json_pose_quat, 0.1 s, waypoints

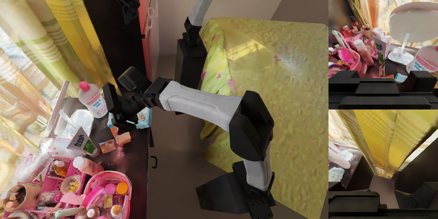R 335 -381 229, 73 1 -69, 1 -100 0, 74. L 432 93 129, 82 16 -55, 15 -99 -7, 50. Camera 323 366 714, -10 -46 -88, -98 21 0
{"right": {"position": [0.335, -0.381, 0.229], "rotation": [0.003, -0.918, -0.007, -0.397], "gripper": 0.074}, "left": {"position": [0.432, 0.093, 0.129], "rotation": [0.064, -0.879, -0.050, -0.469], "gripper": 0.050}}

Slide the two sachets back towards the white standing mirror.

{"right": {"position": [0.335, -0.382, 0.228], "rotation": [0.002, -0.918, -0.007, -0.395]}, "left": {"position": [0.393, 0.096, 0.143], "rotation": [0.083, -0.888, -0.035, -0.450], "gripper": 0.074}}
